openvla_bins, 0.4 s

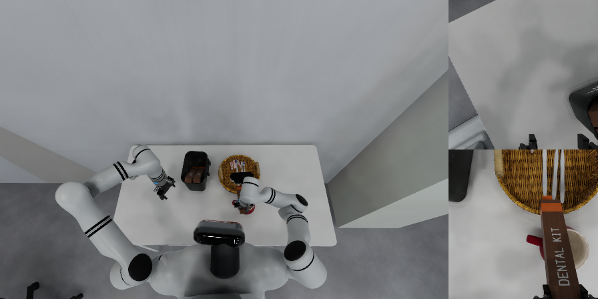R 90 274 1092, 1 43 90, 100 -6 2, 34. L -245 183 1002, 4 50 86, 47 -77 43, 56. Camera 1269, -2 -49 -87

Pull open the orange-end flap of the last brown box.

100 89 101 111 121 157 95 128 128 128 128 128 128 235
